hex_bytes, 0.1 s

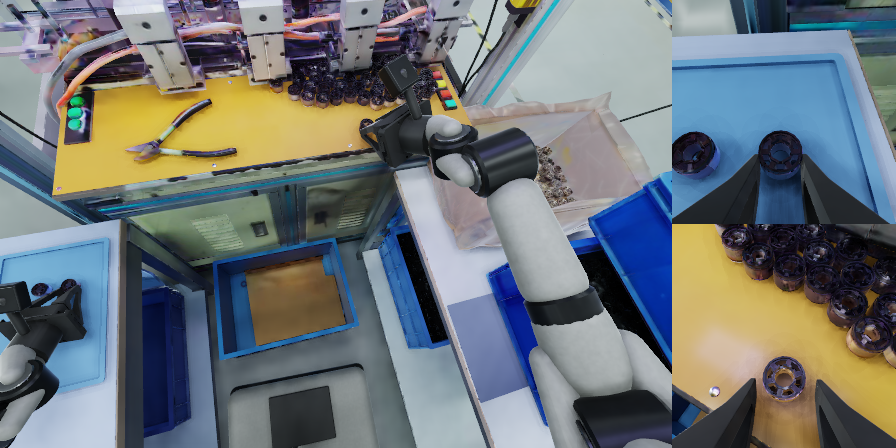R 103 428 365, -52 62 59, 75 0 67, 36. L -456 633 107, -15 53 84, 98 0 18, 24. Camera 652, 8 92 39, 100 -9 0

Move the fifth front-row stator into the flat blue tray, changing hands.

800800800800800800A568008008008008008007A8
